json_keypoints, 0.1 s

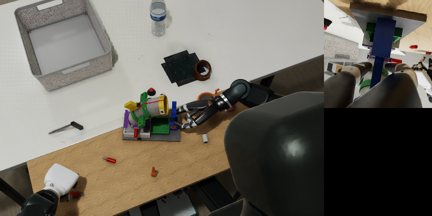R 462 -50 80, 42 82 -39, -91 39 -18, 20, tips -21 55 216, -14 92 210, -21 60 145, -42 70 137, -64 81 133. L 366 336 31, -15 -13 -98, 86 -50 -7, 21, tips 24 97 184, 18 139 182, 26 99 132, 45 106 120, 66 117 112. Camera -4 184 1107, 44 -18 -88, -38 -93 0
{"right": {"points": [411.4, -148.7, 126.6, 480.5, -58.2, 83.7, 444.2, -42.7, 76.7], "thumb": [-21.3, 55.2, 216.0], "index": [-14.4, 91.6, 209.9], "middle": [-21.0, 59.8, 145.1], "ring": [-41.8, 69.9, 136.5], "little": [-63.9, 80.8, 133.4]}, "left": {"points": [383.9, 351.1, 148.2, 383.5, 325.4, 29.2, 348.1, 346.0, 32.0], "thumb": [24.2, 96.8, 183.8], "index": [17.6, 139.4, 181.7], "middle": [26.1, 98.6, 132.1], "ring": [45.3, 106.1, 119.6], "little": [66.2, 116.6, 111.9]}}

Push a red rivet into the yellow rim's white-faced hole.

{"right": {"points": [411.4, -148.6, 126.7, 484.1, -59.8, 84.4, 440.6, -41.2, 76.0], "thumb": [-21.3, 55.4, 215.9], "index": [-14.5, 90.9, 209.7]}, "left": {"points": [383.7, 351.9, 142.1, 387.1, 323.8, 22.8, 344.1, 348.4, 26.1], "thumb": [24.2, 97.0, 183.8], "index": [17.7, 138.5, 181.5]}}
